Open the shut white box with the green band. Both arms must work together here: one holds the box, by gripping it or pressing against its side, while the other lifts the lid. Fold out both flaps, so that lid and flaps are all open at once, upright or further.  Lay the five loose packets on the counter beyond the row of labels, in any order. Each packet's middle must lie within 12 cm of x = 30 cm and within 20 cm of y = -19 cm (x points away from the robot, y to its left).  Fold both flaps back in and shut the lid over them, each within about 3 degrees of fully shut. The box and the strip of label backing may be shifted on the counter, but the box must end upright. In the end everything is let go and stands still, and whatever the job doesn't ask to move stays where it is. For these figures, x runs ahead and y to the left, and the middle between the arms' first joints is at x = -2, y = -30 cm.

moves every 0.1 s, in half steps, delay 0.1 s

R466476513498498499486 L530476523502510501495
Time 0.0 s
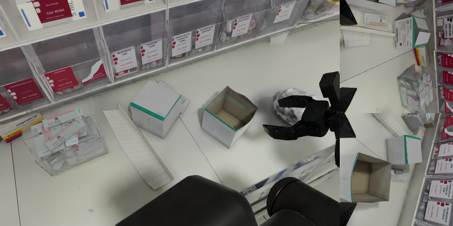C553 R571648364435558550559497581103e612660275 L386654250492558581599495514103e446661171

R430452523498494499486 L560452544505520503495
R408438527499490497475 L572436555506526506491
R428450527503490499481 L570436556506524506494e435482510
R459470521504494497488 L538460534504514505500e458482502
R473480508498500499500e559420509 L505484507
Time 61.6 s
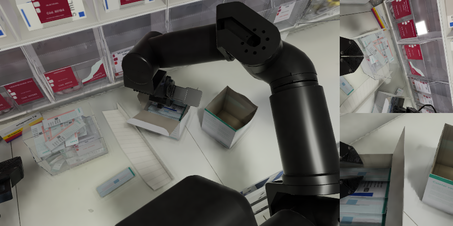C553 R504672401520582554471558423020e544577344 L426616308499561579600500501000e395598188

R499506502
R501506503e508510507
R501506503e508510507
R501506503
R501504503
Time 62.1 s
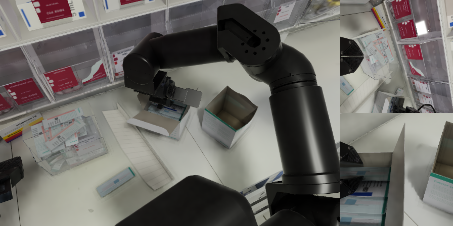C553 R504674401520582554471558423020e545578344 L426616308499561579600500501000e395598188

R501504503
hold
hold
hold
hold
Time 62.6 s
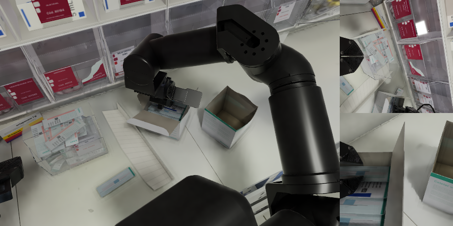C553 R505674402520582554471558423020e545578345 L426616308499561579600500501000e395598188

hold
R498498495494500503500
R500494488488502505500
R499492490490502506500
R497494494491500504500
R498496495492500502500
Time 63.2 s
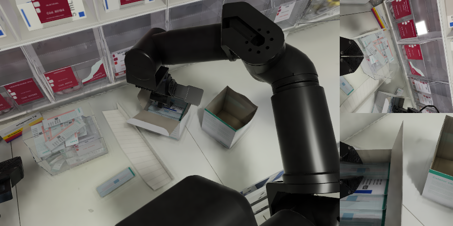C553 R504674399518587547469550419020e546578345 L426616308499561579600500501000e395598188

R496496495494500503500
R497498494494500503500
R499498497
R500500500e492488493
R499502497e492488493
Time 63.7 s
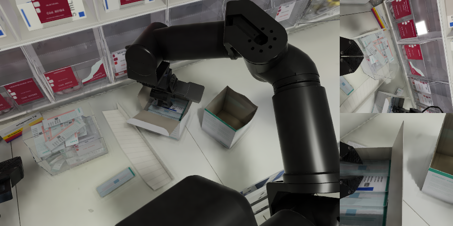C553 R503674398515589543467545417020e547578345 L426616308499561579600500501000e395598188

R501502498
R501504498
R502504496
R502504496
R501506498
